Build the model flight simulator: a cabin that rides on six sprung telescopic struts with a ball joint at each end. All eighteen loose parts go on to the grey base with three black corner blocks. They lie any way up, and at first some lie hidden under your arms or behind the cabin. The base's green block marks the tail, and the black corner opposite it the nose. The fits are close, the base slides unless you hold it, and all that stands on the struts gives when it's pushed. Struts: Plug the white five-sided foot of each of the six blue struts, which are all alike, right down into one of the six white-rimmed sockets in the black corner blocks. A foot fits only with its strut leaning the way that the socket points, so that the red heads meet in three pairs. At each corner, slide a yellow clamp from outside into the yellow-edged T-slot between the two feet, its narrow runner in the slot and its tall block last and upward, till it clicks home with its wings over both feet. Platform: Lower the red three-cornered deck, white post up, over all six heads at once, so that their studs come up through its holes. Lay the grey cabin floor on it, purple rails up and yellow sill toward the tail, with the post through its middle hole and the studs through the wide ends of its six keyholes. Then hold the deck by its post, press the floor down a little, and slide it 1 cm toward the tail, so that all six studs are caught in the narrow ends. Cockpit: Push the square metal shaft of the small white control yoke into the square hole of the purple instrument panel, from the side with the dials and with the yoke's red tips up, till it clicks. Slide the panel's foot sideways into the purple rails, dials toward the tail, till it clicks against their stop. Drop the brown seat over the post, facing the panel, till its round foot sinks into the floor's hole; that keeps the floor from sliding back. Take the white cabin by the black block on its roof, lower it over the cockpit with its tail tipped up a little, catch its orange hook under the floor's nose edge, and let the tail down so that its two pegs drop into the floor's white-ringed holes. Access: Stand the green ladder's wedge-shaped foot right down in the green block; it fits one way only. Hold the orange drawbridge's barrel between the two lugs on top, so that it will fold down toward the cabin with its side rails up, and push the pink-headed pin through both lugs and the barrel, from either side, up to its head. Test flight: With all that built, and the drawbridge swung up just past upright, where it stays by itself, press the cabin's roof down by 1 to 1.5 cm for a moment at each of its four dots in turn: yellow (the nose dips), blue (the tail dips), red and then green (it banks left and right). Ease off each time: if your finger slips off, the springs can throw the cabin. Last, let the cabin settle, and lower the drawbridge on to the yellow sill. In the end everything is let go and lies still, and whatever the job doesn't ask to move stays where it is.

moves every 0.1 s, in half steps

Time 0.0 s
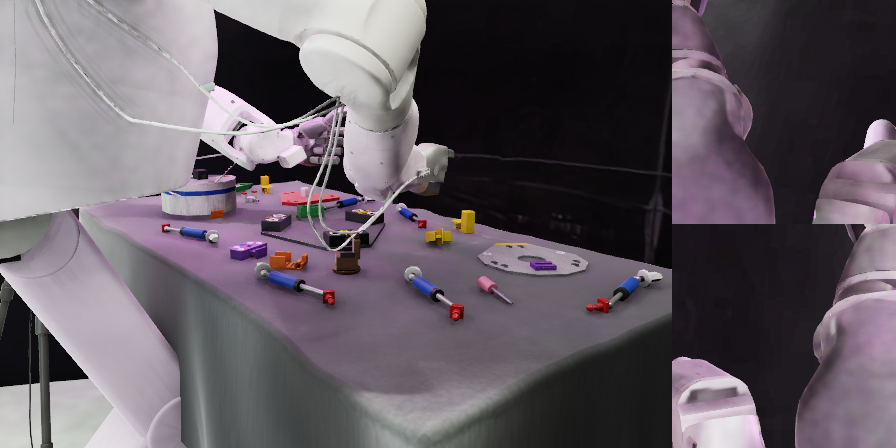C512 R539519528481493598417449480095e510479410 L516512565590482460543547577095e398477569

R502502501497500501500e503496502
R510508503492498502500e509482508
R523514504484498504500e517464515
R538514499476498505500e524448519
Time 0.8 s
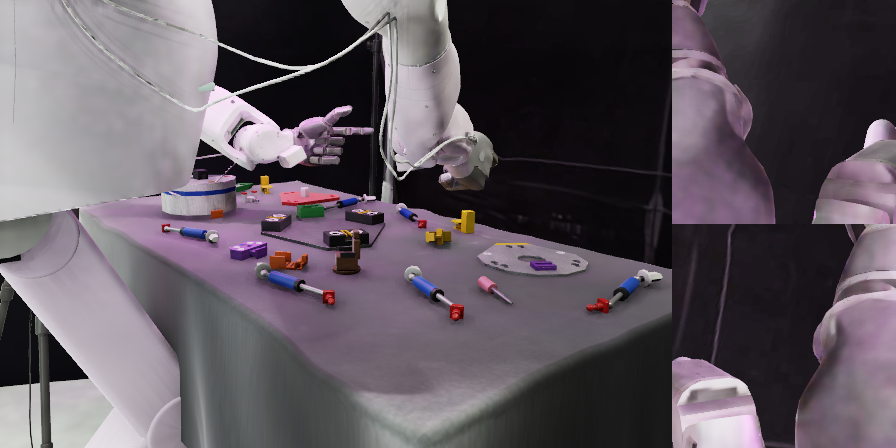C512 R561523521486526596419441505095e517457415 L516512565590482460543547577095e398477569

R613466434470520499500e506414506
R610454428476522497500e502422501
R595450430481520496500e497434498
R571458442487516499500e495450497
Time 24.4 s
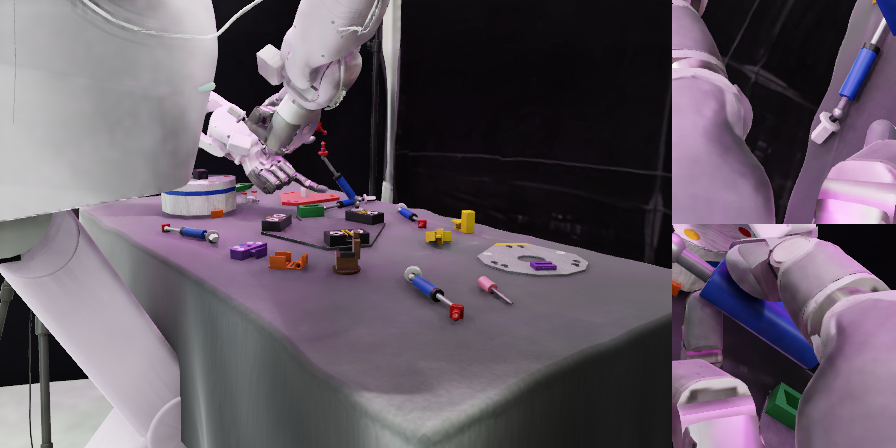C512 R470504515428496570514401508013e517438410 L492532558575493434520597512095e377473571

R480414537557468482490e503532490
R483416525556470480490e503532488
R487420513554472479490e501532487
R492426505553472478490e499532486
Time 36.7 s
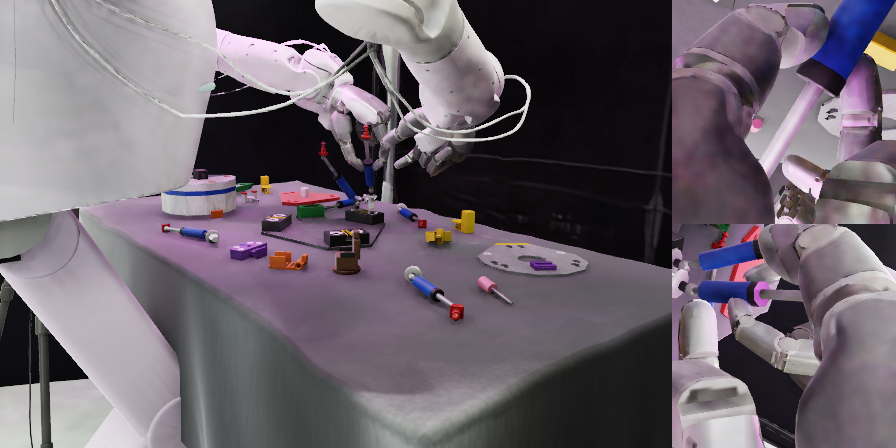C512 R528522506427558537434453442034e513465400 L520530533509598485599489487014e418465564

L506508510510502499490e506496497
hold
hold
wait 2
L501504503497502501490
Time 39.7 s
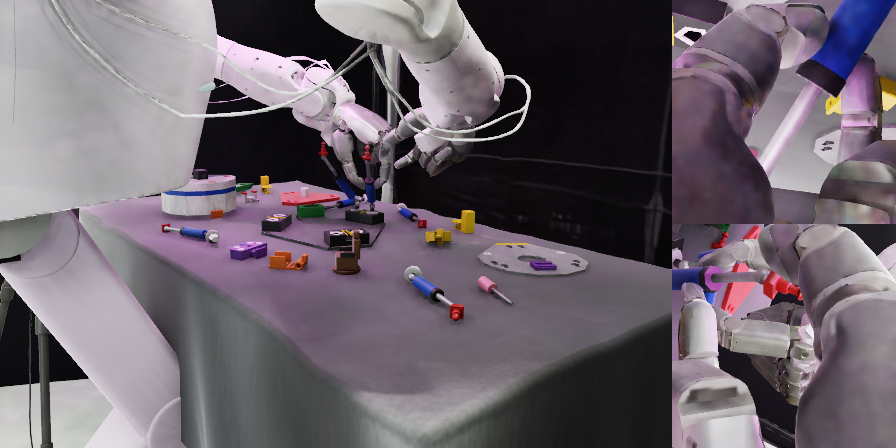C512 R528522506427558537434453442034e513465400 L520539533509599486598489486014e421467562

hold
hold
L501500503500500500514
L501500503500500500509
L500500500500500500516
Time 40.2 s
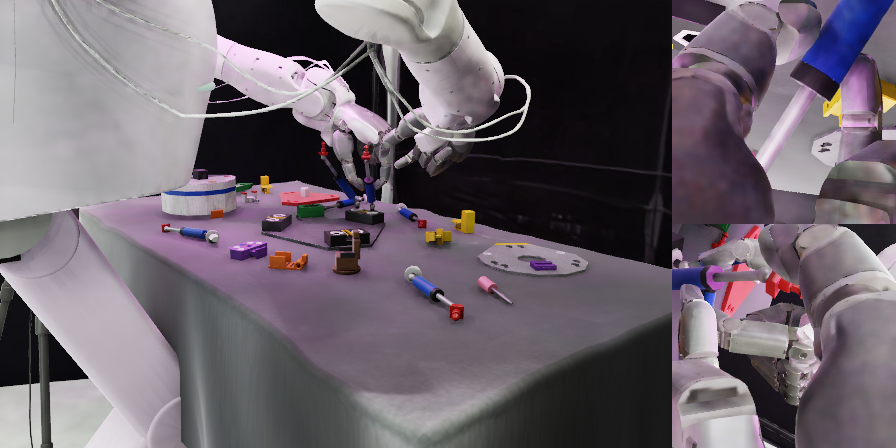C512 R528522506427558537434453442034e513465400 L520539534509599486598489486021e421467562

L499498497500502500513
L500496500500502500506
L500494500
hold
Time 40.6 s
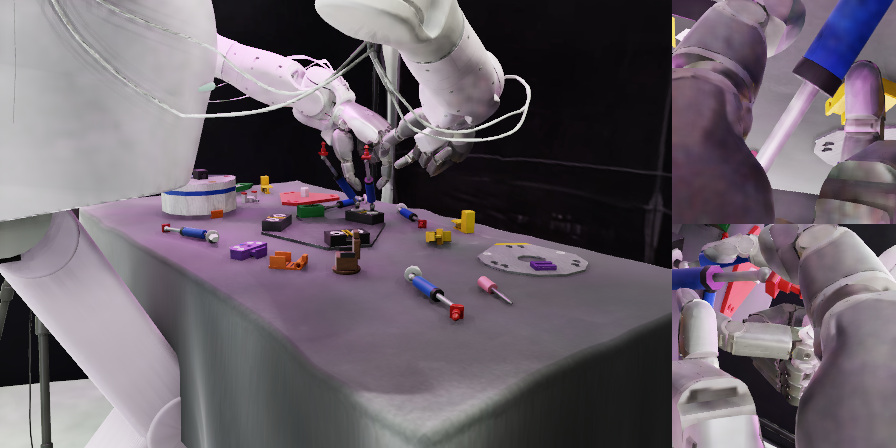C512 R528522506427558537434453442034e513465400 L520538534509599486598489485029e421466562

hold
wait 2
L516478521508504495500e505488499
L543438560524510486500e517464499
L545428566528512484500e517460499
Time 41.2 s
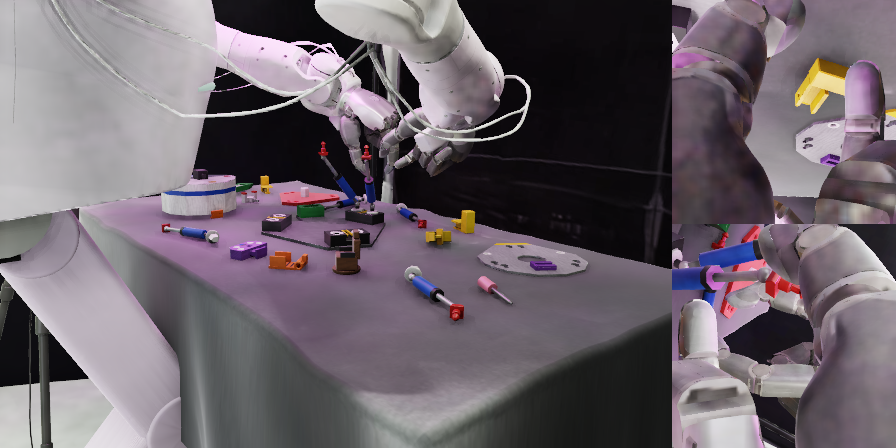C512 R528522506427558537434453442034e513465400 L526530542515599496597485479029e423463562

L520464528513506494500e507480500
L505494503
hold
hold
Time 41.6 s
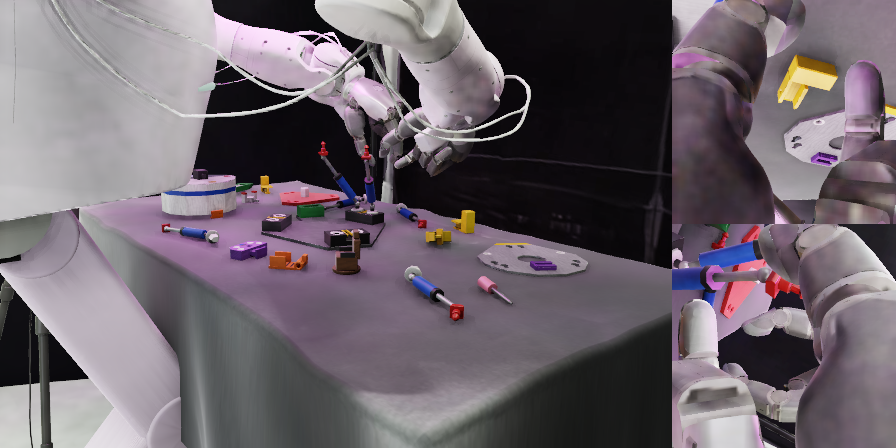C512 R528522506427558537434453442034e513465400 L527527544516599500596484477029e424460561

hold
L499508509503500499500e499500502
L497530533512498495500e500502500
L495554564521498492500e500502500
L489568593529498489500e501504498
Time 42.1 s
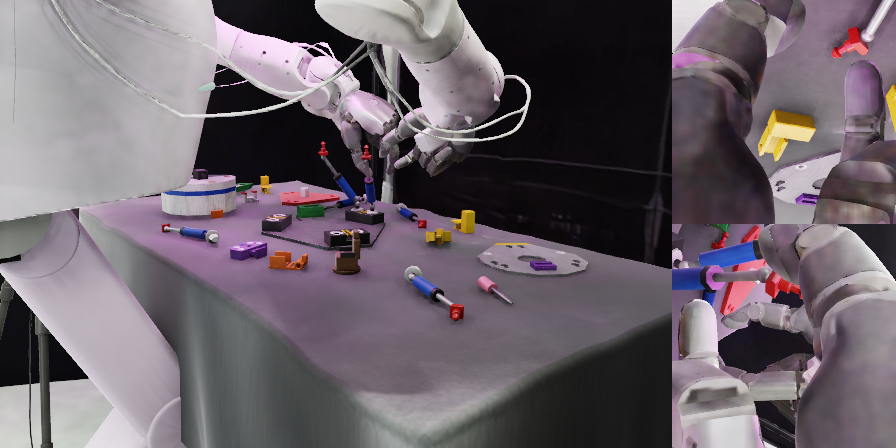C512 R528522506427558537434453442034e513465400 L526536555520597512596483476029e424461561

L482570610535502488500e501504498
L475562617538506487500e502504497
L469548619538510487500e501502498
L465534610537516489500e501502498
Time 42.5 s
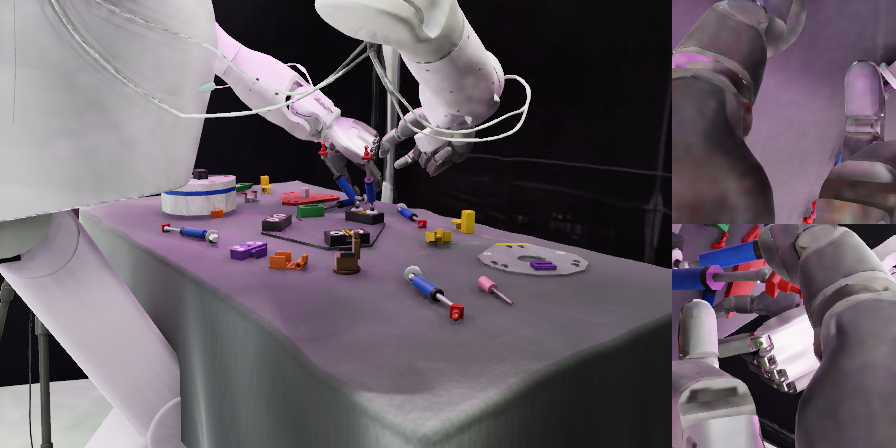C512 R528522506427558537434453442034e513465400 L520548581531588536592482465029e424462561

L466520596533518492500e501502498
L471510576525518494500e501502498
L477502554519514495500e501500498
L485500529511508497500e500498500
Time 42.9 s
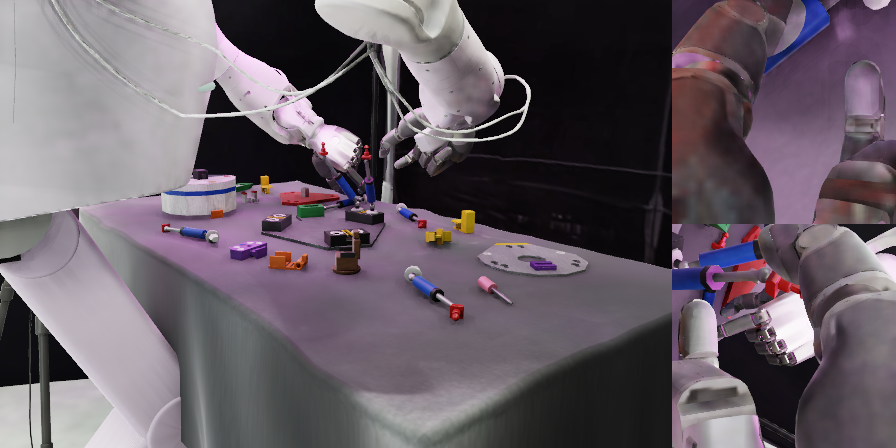C512 R528522506427558537434453442034e513465400 L514551595540579547587485452029e424462561

L497498510e500500500
hold
hold
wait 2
L501506498500502500508
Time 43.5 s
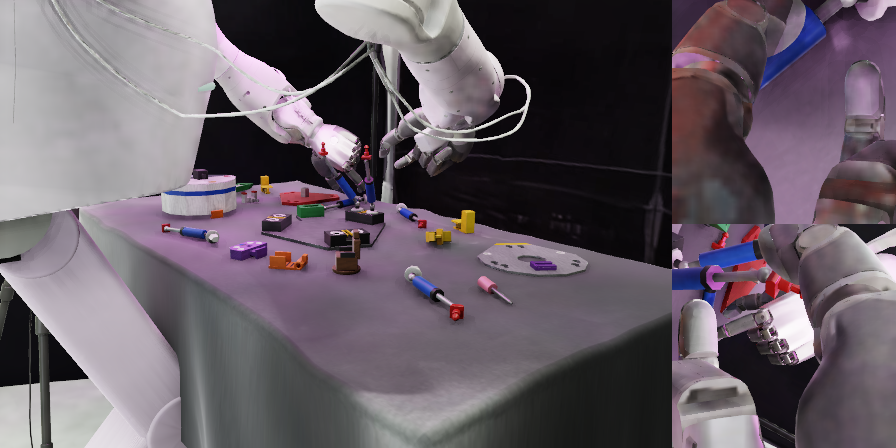C512 R528522506427558537434453442034e513465400 L514550596540578547586485451031e425462561

L503512499502502501508
L503514499
L502512497
L502510497
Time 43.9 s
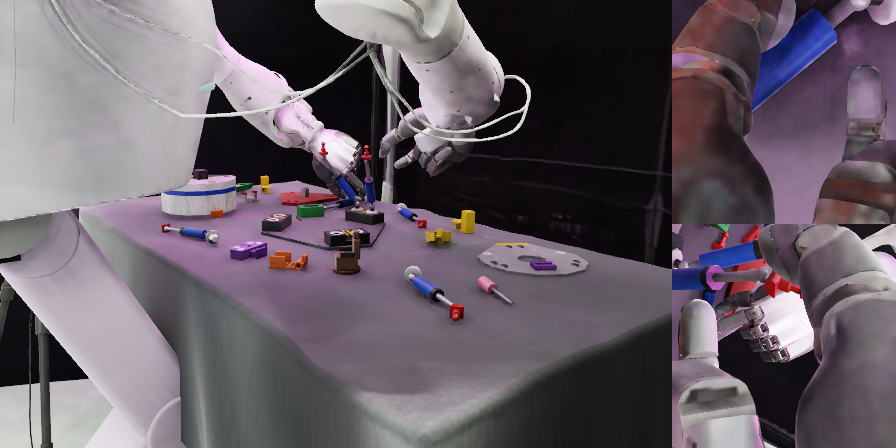C512 R528522506427558537434453442034e513465400 L515553596540578548586486451036e426465559

L503504499
L500504500500502500495
L500506500500502500495
L501508498
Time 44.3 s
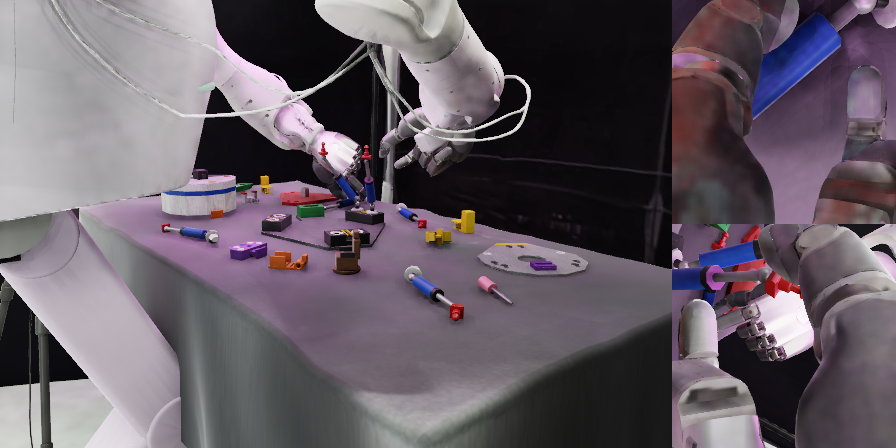C512 R528522506427558537434453442034e513465400 L515554596541578548585486450034e426467558

L501508498
L501508498
L501508498
L501504498
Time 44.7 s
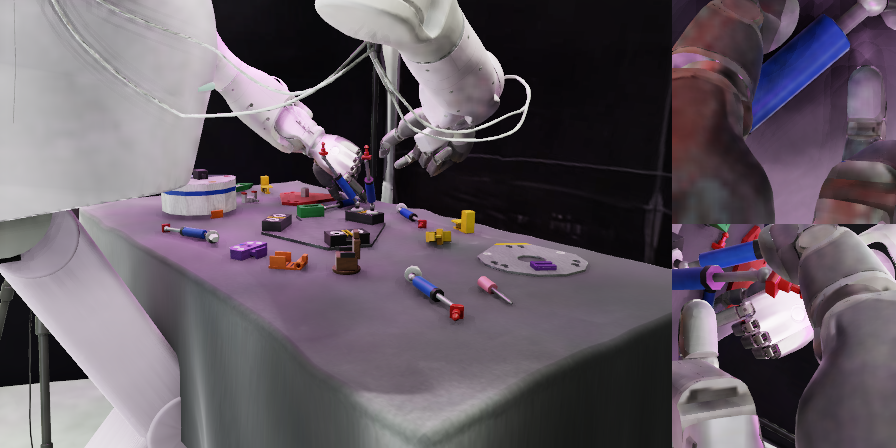C512 R528522506427558537434453442034e513465400 L515556596541578548585486450034e427469557

L500504500498500499490
L502506501498498499490
L502508501
L502506501500500500490
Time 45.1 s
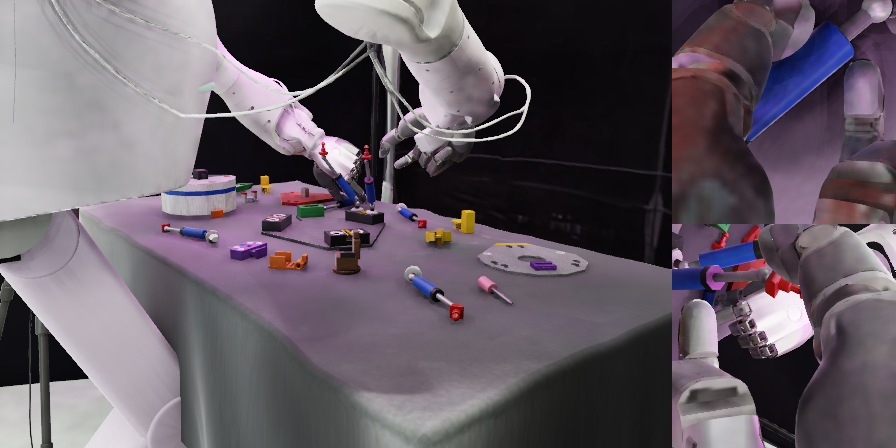C512 R528522506427558537434453442034e513465400 L515557596541578547586486450020e427471556

L500506500500500500490
L501504498500500500484
L501502498500500500487
L498500499500500500489
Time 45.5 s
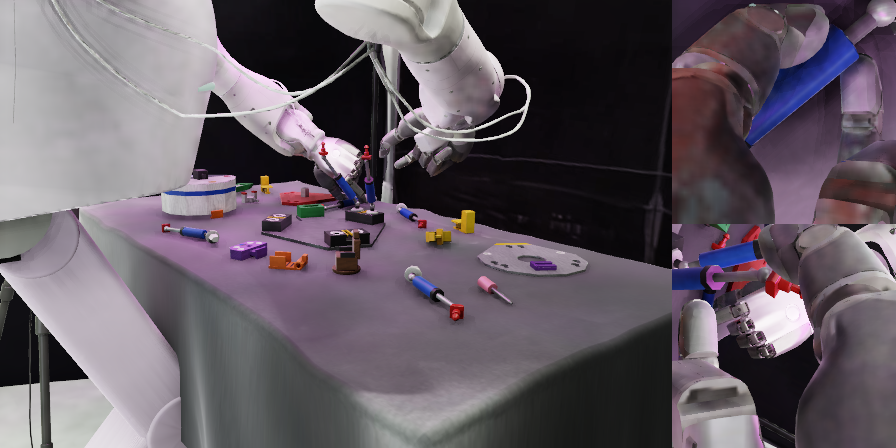C512 R528522506427558537434453442034e513465400 L515557596541578547585486450014e427472555

L498500499500500500489
L499502502500500500489
hold
hold
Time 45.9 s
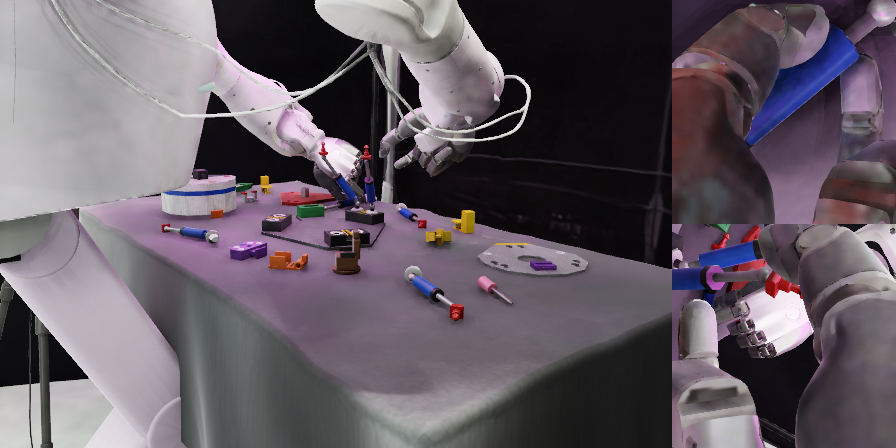C512 R528522506427558537434453442034e513466400 L515557596541578547585485450014e427472555

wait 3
R470506499506494506500e498508496
R415514491518482520500e490522485
R409514486520482521500e487526483
R458508492508492510500e494512490
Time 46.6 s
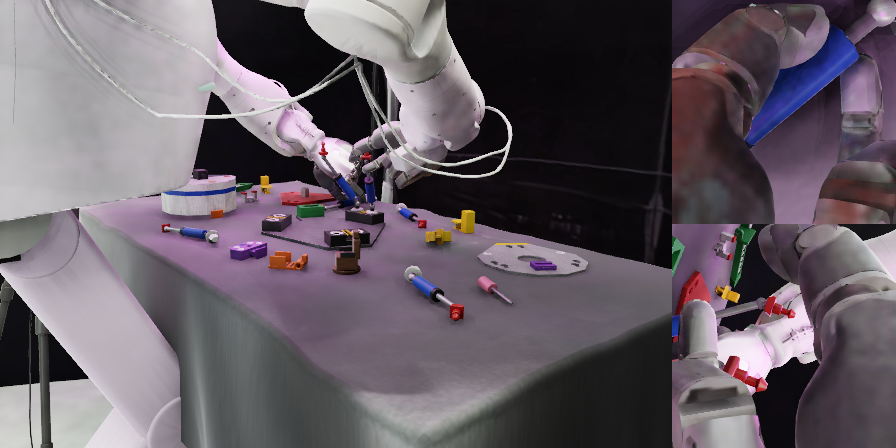C512 R514525504418546534445453431034e512469398 L515557596541578547585485450014e427472555

R494500499
hold
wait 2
R468512518496494500500e503506515
R399532554490478501500e508520553
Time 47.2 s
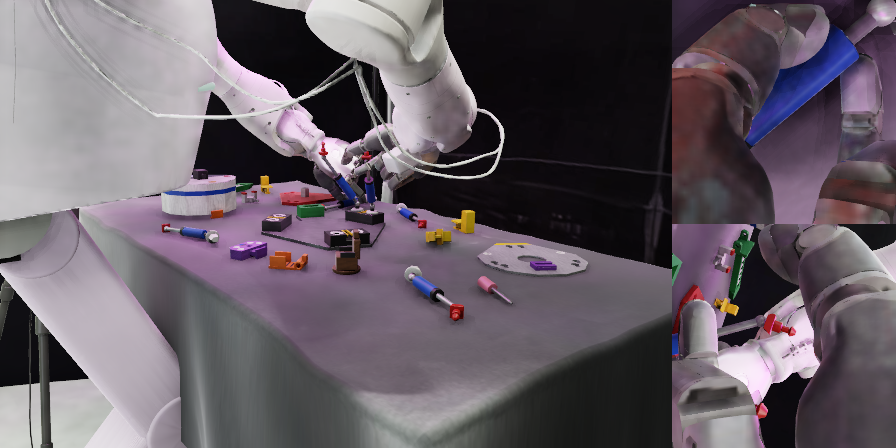C512 R507527507416546529449451429034e512470400 L515557596541578547585485450014e427472555

R346542572488466500500e508530581
R373530553489472498500e503524567
R448510521496488500500e500508528
R492502502
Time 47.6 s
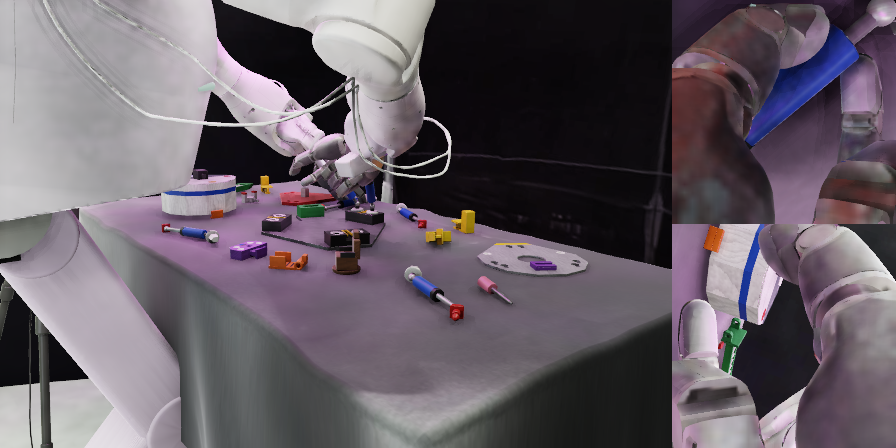C512 R488532516413547513460447425034e513474411 L515557596541578547585485450014e427472555

hold
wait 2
L502498501497496498490e499498502
L505494503488482493490e493496508
L508488507477464484490e484490519
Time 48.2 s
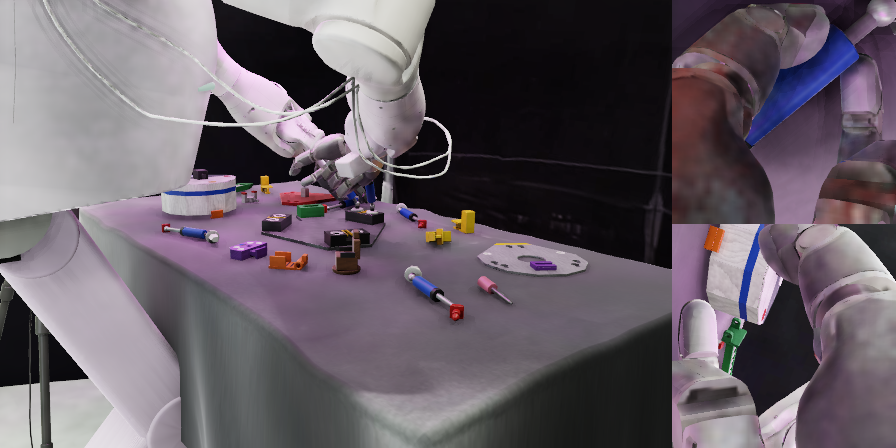C512 R488532515413547513460447425034e513474411 L516557596539580546589479460014e426471557

L508480514465446477490e476486525
L504472521457434475490e471484529
L498470522451426476490e466482531
L491468520447420480490e460480532
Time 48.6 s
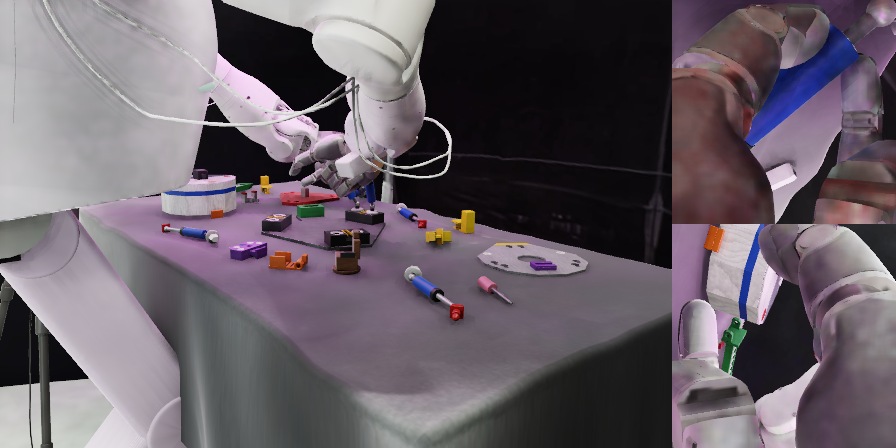C512 R488532515413547513460447425034e513474411 L516553599532588535589460520014e419468563

L481468509443420487490e457478533
L472466497441426493490e454478531
L468462479442436500490e452478530
L469456463443448506490e453478525
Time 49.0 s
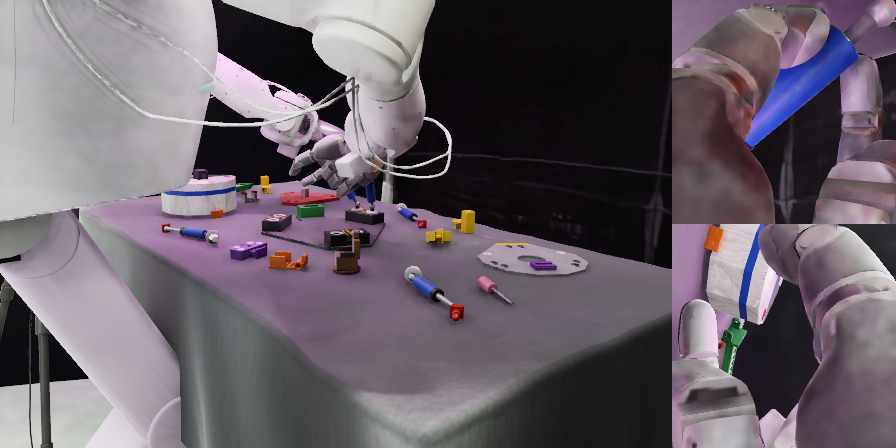C512 R488532515413547513460447425034e513474411 L510545595521598507562481576014e410464569

L471452450449460507490e457480521
L473450447455470509490e460482516
L476452451464480509490e467486513
L480460463474488508490e474490508
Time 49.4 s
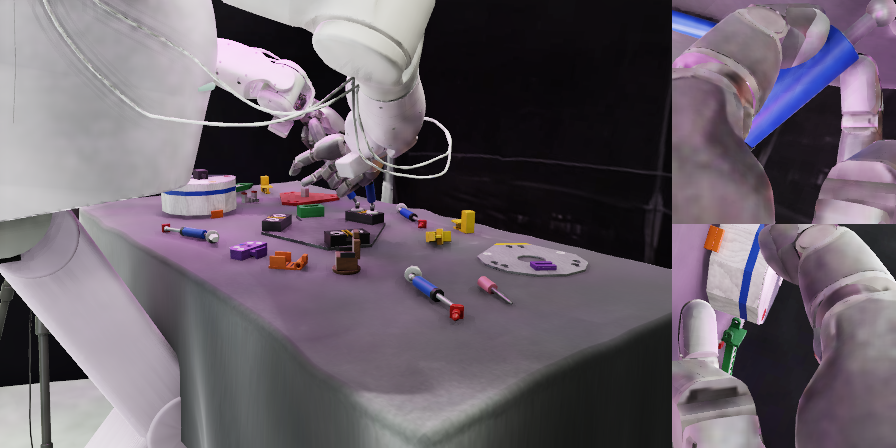C512 R488532515413547513460447425034e513474411 L504536583515597480546511588014e402460572

L487476478485494505490e485494505
L497490494e495496501
hold
hold
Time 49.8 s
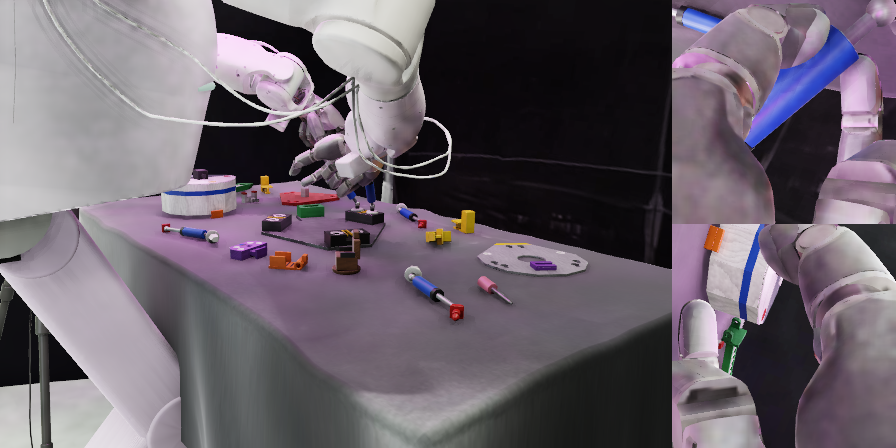C512 R488532515413547513460447425034e513474411 L503534581514596476545515588013e400460573

hold
hold
L491504495491500499490e490506501
L469514477470504503490e473520503
L444520460449506504490e451532504
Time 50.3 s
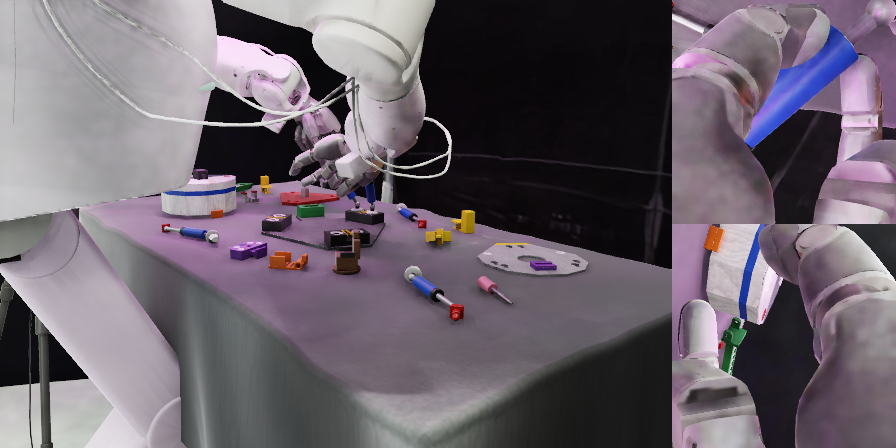C512 R488532515413547513460447425034e513474411 L499535577512591460546530583013e396463573

L431506455437506500490e438536503
L430486461435506496490e436532499
L439474473446506494490e445522498
L460480488466502494490e464512498
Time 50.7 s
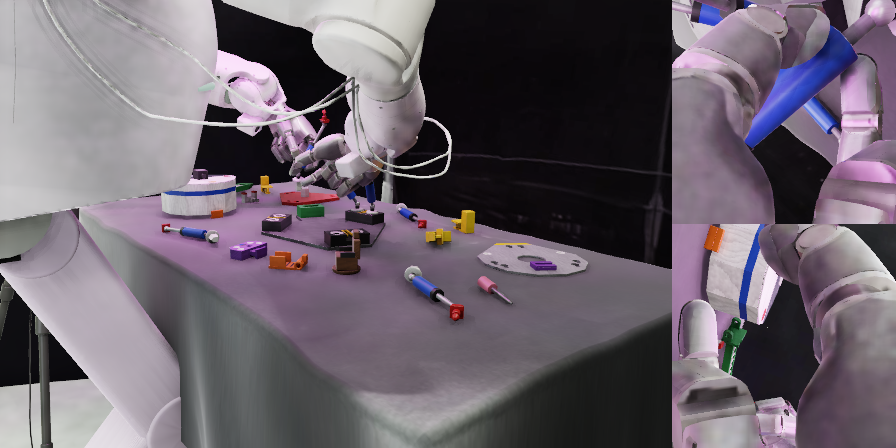C512 R488532515413547513460447425034e513474411 L485532569512565425551560561013e385468573

L485492498488500497490e485504498
hold
hold
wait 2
L495516437491512504490e506508497
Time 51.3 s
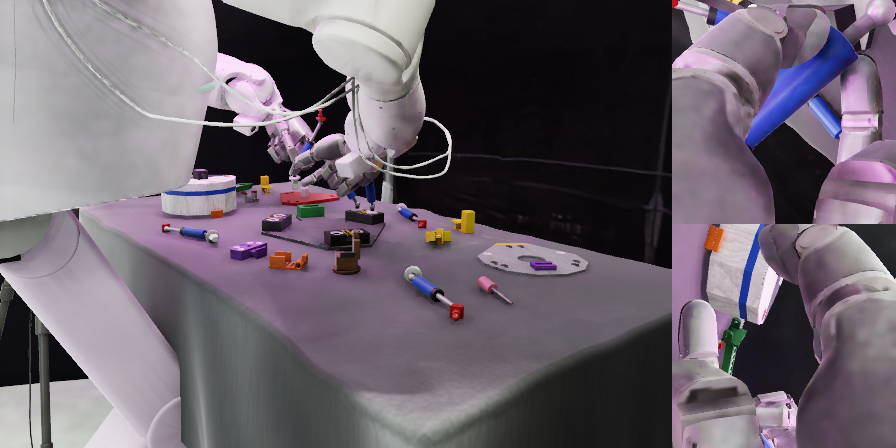C512 R488532515413547513460447425034e513474411 L484532566510562422553563557013e384469573

L476540316471534513490e518522492
L462538297469536517490e519524491
L479516406486516508490e508512495
L496504486
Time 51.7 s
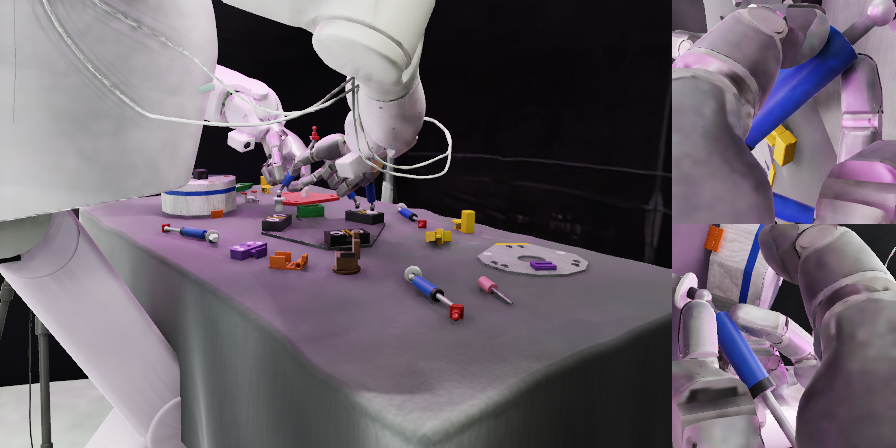C512 R488532515413547513460447425035e513474411 L479538538491550414556574537013e386473572

hold
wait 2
L500502500500500496490
L500506500500500493490
L499510502
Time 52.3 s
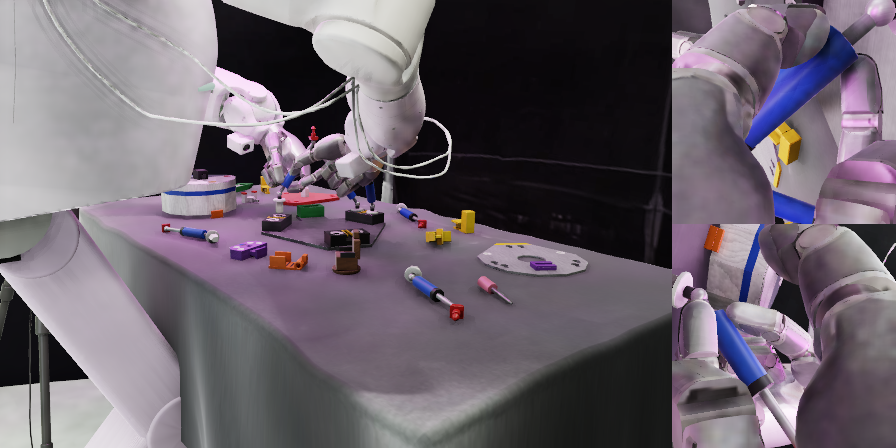C512 R488532515413547513460447425035e513474411 L479538538493549413558573537013e386473572

L499510502
L500510500
L501510498
L501510498
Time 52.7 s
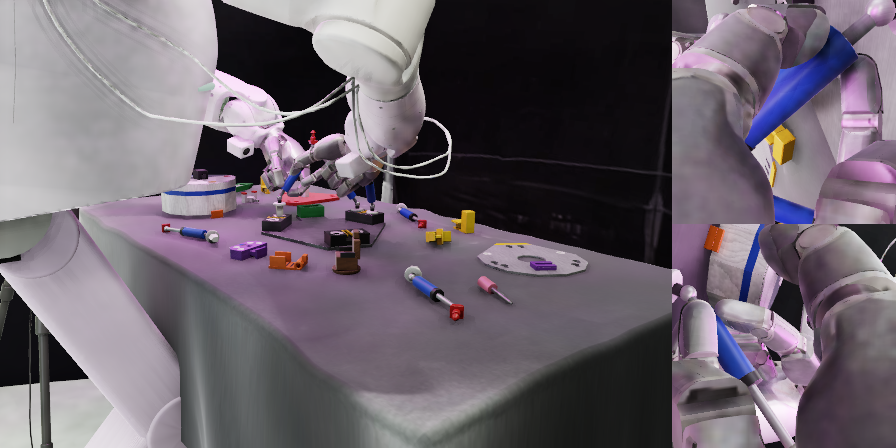C512 R488532515413547513460447425035e513474411 L479540538493549413558573537013e386474571

L500510500
L498510499
L498510499
L500508500
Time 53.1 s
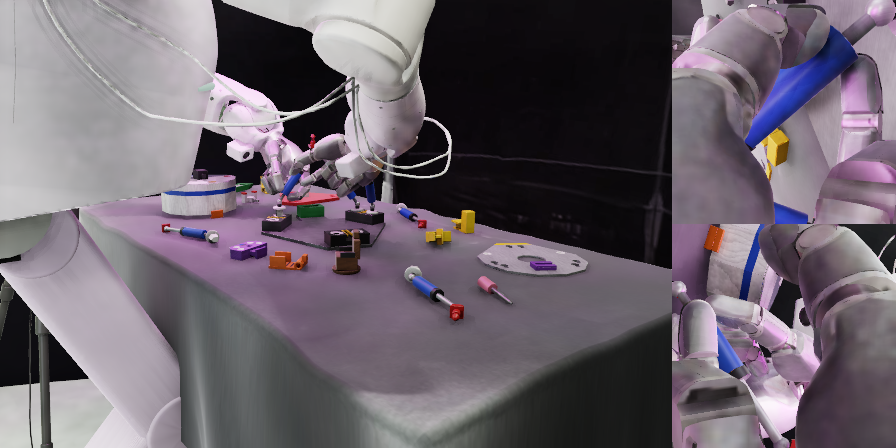C512 R488532515413547513460447425035e513474411 L479542538493549413558573537013e386475571

L501508498
L501506498
L500506500
L500508500
